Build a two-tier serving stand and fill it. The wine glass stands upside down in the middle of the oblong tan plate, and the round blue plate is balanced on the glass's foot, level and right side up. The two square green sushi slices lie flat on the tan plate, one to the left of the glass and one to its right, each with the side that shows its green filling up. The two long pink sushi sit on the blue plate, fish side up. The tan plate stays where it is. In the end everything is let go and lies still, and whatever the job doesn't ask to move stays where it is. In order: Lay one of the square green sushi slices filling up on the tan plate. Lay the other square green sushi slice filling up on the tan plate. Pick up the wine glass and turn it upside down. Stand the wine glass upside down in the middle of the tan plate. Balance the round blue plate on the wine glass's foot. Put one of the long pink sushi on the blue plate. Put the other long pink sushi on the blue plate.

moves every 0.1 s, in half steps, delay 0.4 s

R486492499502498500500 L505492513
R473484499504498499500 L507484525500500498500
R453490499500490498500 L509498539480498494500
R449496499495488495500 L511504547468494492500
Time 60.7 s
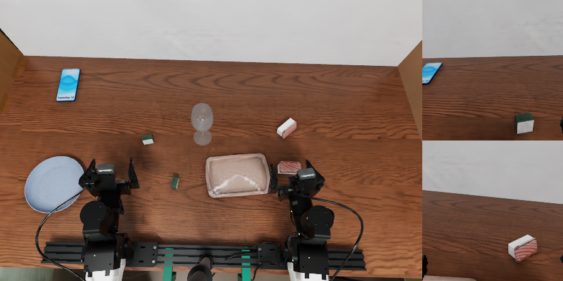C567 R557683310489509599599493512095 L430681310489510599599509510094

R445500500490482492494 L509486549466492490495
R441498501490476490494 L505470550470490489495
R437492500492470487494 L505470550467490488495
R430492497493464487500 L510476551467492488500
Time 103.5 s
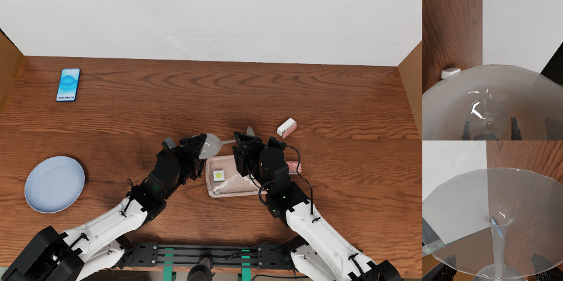C567 R517684328451538578502590457053 L496682324558527577498406534072

R499510504
R498506502
R500506500
R500506500
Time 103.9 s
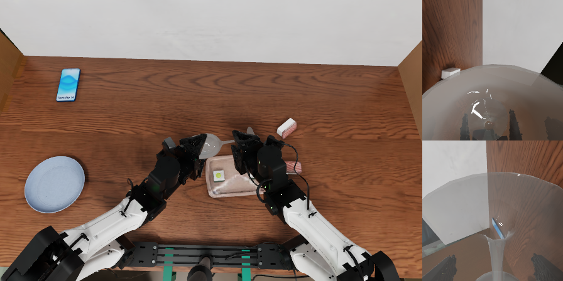C567 R516685329451538579502590457053 L496682324558527577498406534072

R500506502
R500506500
R500504500
R500502500498498498460
R500502500498500498460
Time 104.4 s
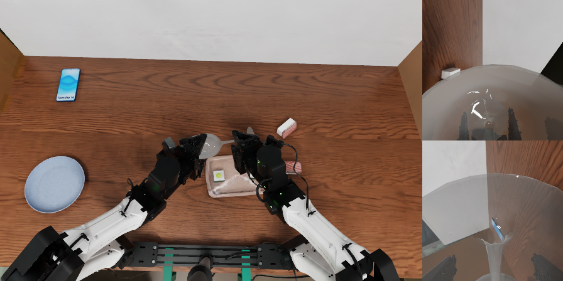C567 R516685330451538579502590457053 L496682324558527577498406534072

R502500502498500500467
R502502502498500500486
R502502500498500500494
R502502500498500500494
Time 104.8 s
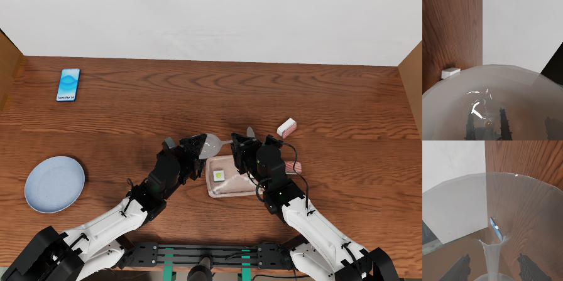C567 R515686329451538578503590457024 L496682324558527577498406534072

R502502500500502500494
hold
hold
hold
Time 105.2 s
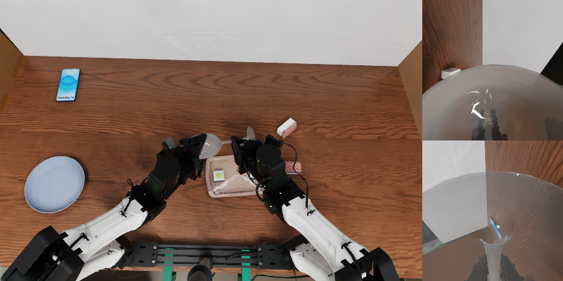C567 R515686330450539578503590457007 L496682324558527577498406534072

hold
R505502513502500498494 L500500500500500502523
R509500529 L500500500500500502523
R512498553509500484494 L500500500500500502515
R505480570520498476494
R506474576526496465494
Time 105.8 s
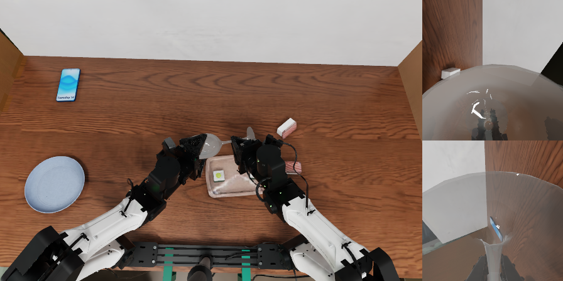C567 R515686330451539578503590457007 L496682324558527577498406534076

R510474573529496458494
R514468573532496453494 L494494491
R516466574533498449494 L488490482
R518458572533498449494 L475482466
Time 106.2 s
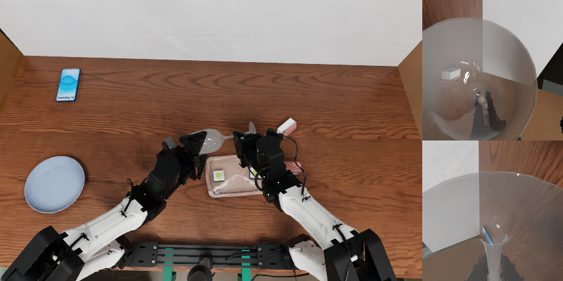C567 R518690337454543578511589456007 L496682324558527577498406534094

R521450569533498447494 L464484452
R525436556533498447494 L452494442
R527426544533498447494 L446500439
R525426512531498447494 L437506447500498500500
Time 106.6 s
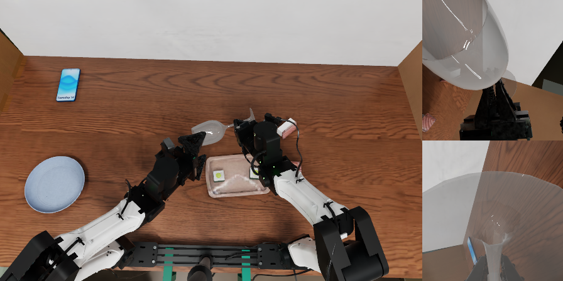C567 R519689347461544581532589467007 L495680322558527577498406534094

R524426485529500448494 L431508458500496498500
R521428459531500447494 L423514470494486499500
R516428446533498447494 L420514476490480500500
R509458431526498446494 L419512481486472499500
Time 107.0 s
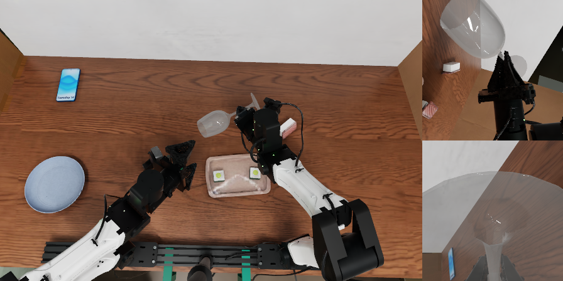C567 R522683355469542585555581480007 L487676313558526577498406533094

R513488426520498443494 L415512483481464495500
R513502426520500443494 L414506488482458493500
R513504426520500443494 L411492492486454490500
R511508427520500445494 L407492491486452492500
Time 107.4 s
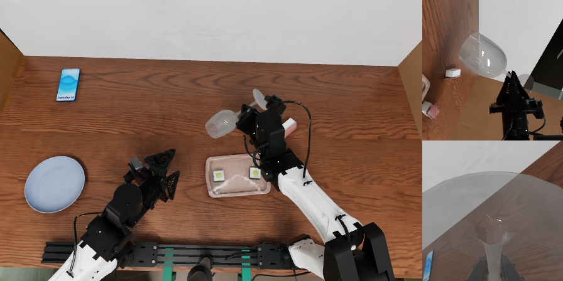C567 R525673350477537590574567492007 L474676306553527581496406534094

R511510431522500445494 L406496489486450492500
R512520433522500445494 L410500486487450494494
R510524437520502445494 L410502486487452494494
R511538439517504448494 L410508485485450497491
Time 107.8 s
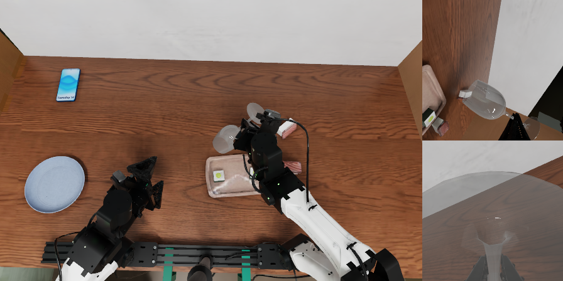C567 R524674338482535592589545501007 L462681302537539584491411545094

R511546441513504453494 L413510482485454497494
R515554448510506466494 L421516478484456499491
R514556455508508478494 L425520478484458499493
R515548473506510489494 L432526476482462499490
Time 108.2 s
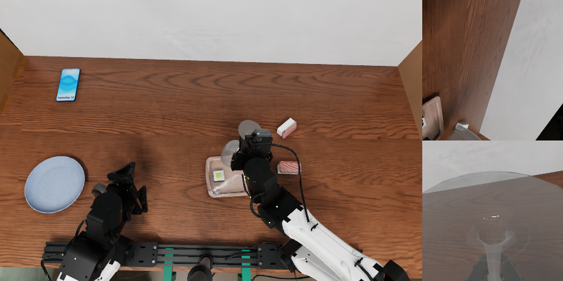C567 R523678327485530594598519509007 L447684299515549586479417551087

R515546485502510491494 L430530475480462500494
R517532493501508494494 L432534472478464502491
R513518492501506496494 L432538472478464502493
R509506492 L434540472476464502490
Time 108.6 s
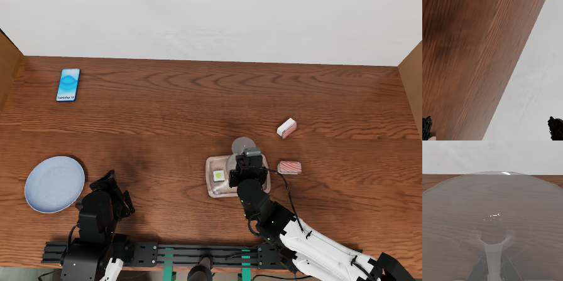C567 R522687319488528595599503512007 L433689296492558581466422553075

R507504495 L431548468474462501494
R507504495 L431556466472460501491
R507504493 L430560464474458501494
R507504495 L430564462473460499491
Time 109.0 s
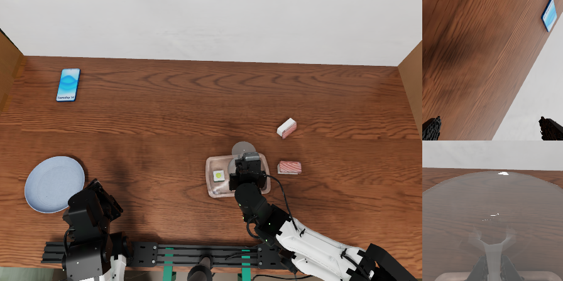C567 R523691318491528595600500510007 L420693291472565571455426550063

R504500497 L434562462474460501493
L451554467478470500500
R500502500 L462550471482478499493
R500506500 L464546472486482499494
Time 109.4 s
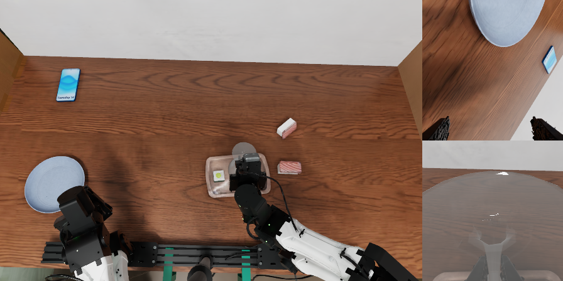C567 R524692317492528596600499509007 L409699288458572556445431547051

R500512498 L471546475486486499500
R500514498 L480542479487492496500
R500514500 L486538482489494496500
R498516500 L491536485491496496500
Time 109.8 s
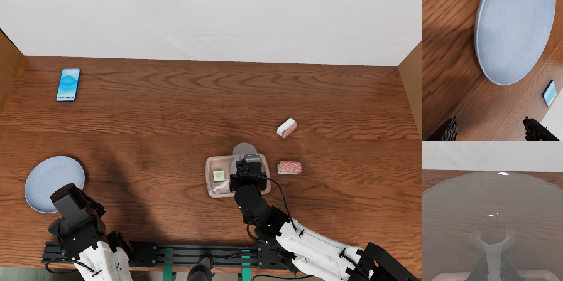C567 R524691317493527596600500508007 L401704285450575544439434543042

R500518500 L494536489493498495500
R500520500 L497536493493498495500
R500520500 L497538493493498493500
R500520500 L499538492495498493500
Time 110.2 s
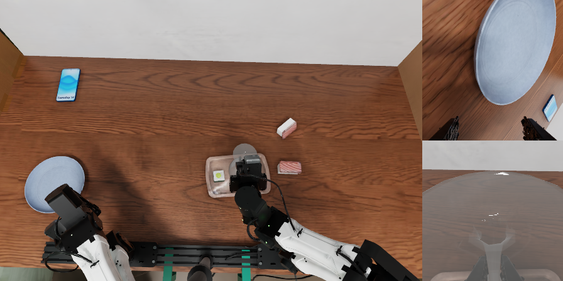C567 R524693317493526596600500508007 L397707284448575540437434542040

R500516500 L500534490495498493500
R500510500 L504528489495498493500
R498504500 L504524489495498495500
R498504500 L504522489495498495500
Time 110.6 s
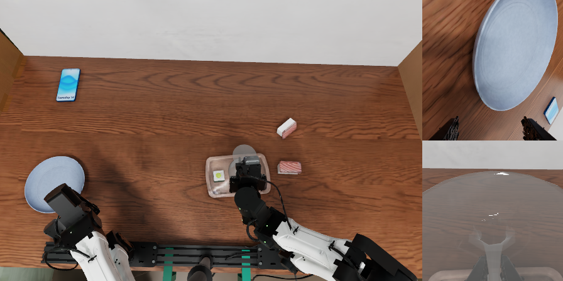C567 R524695317492526596600500508007 L395709285447575539438434543040

R500504500 L504522489495498495500
R500504500 L506522489495496495500
R498504500 L504518491497498496500
R498504500 L501510494
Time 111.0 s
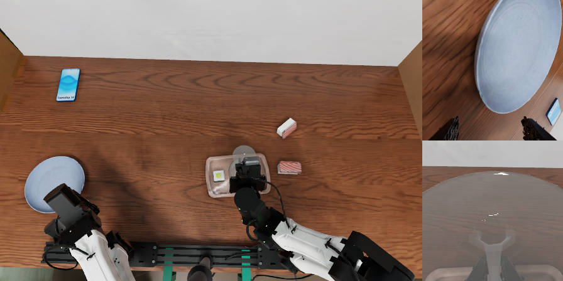C567 R524696317493527596600500508007 L394710285448576539438435543040

R500504500 L499504496
hold
hold
hold
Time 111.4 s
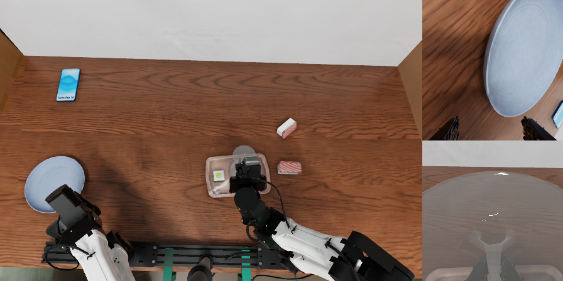C567 R524696317493527596600500508007 L395713284449578537436437544040

hold
R498504498500498500540 L493512505
R498504498500498500540 L483526509500500498500
R500502498500498500529 L476550513495500495492
R500500498500500500505 L473564517493502493492
L475566517493504493486
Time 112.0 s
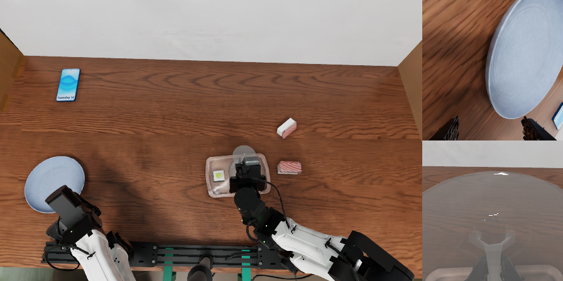C567 R524696317493527596600500508013 L395713284449577538436436543040

L478564514493504493489
L485550509493504495495
L491536508495502497500
R499488492503500504500 L496518503
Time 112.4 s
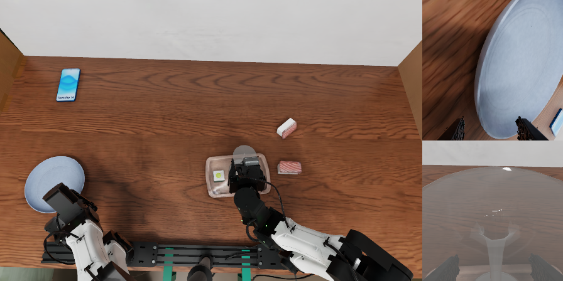C567 R524697317493527596600499508049 L389719288448576538436436542030

R499478486505500507500 L500510500
R502476469503502507500
R508482454501504506500
R519482441500508508500
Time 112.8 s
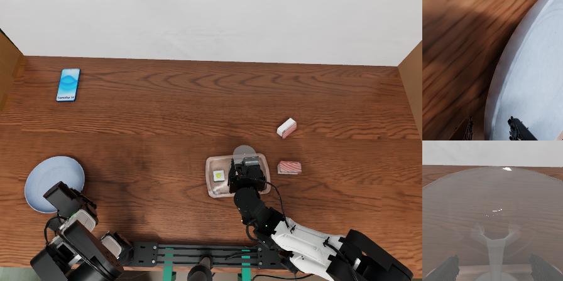C567 R524697317492527596600500508049 L386727290450579536435438544022

R533476439498512509500
R561476456489516506500
R577470477483518507500
R575460496478516510500 L500500500500502500478
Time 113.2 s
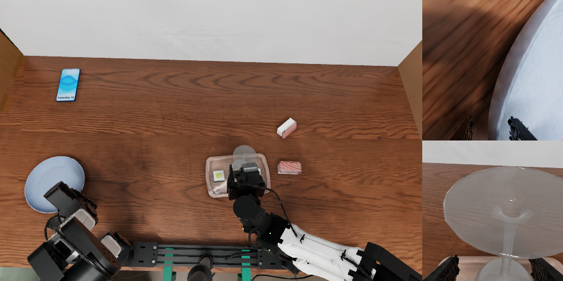C567 R522695310488528595599498513049 L386728290450579536434439544022

R568462505474512511500 L500498500500502500478
R563480509467506508507 L500498500500500500494
R557490510462498503507 L500500500500500500495
R551496511460492502511 L500500500500500500495
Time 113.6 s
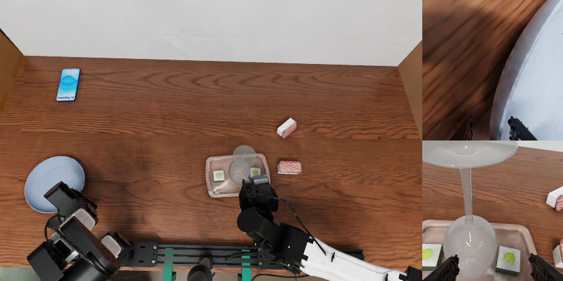C567 R534696301496540592599490509049 L386728290451579536434439544014

R545498512460484503508 L500500500500500500495
R540504517458482506512
R539508521459478510508
R533514524464478513512 L493482507503500504495
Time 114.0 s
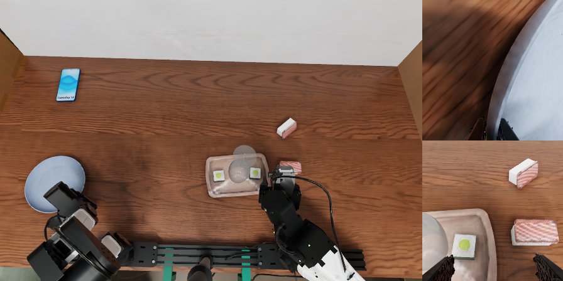C567 R551696303508557582599491496058 L386728290451579536435439545005

R533520526466480517508 L486466513505500507495
R523526526474482515512 L481446518508500509495
R518526529482486514508 L474428525510500512495
R507512527494488509512 L472410526510500512495
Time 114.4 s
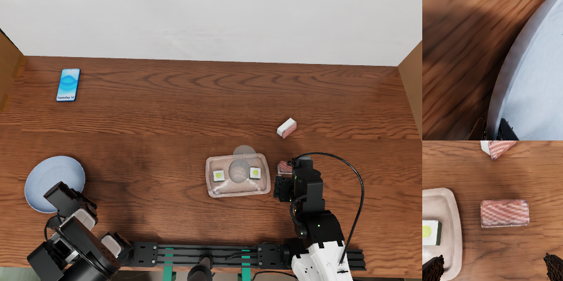C567 R564700304511576564599491493073 L386728290451579536435439545005

R503494526503492506508 L476408523510500512495
R501482526509494502500 L481416518510500510495
R502480524509496502500 L481432518508500511495
R502484522507498503500 L483440516505500507495
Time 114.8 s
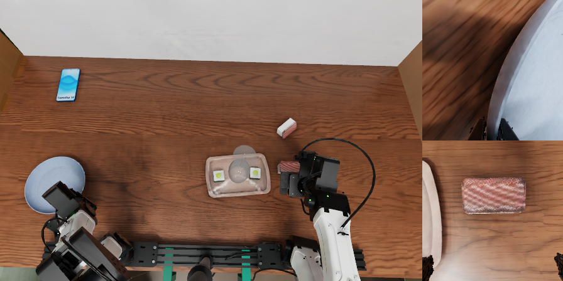C567 R570709305503588547600498498088 L387725289452580535434440546005

R504486522507500503500 L486444513505500505495
R504486522507500503500 L486444513505500507495
R503486518506500501500 L484444513508500509495
R503488518 L484446513505500507495
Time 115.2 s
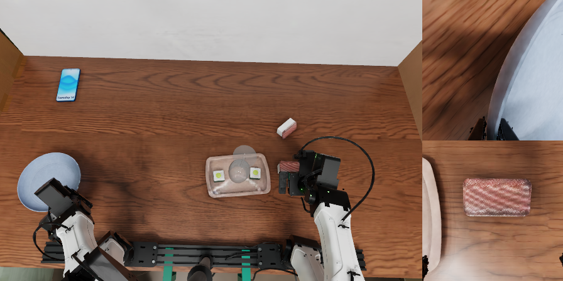C567 R569711306500589546600499501094 L387717289452580535434440546005

R503488516 L484452513505500507495
R503494516 L483456516508500509495
R501500518 L483462516508500509495
R501500514 L483464516508500509495
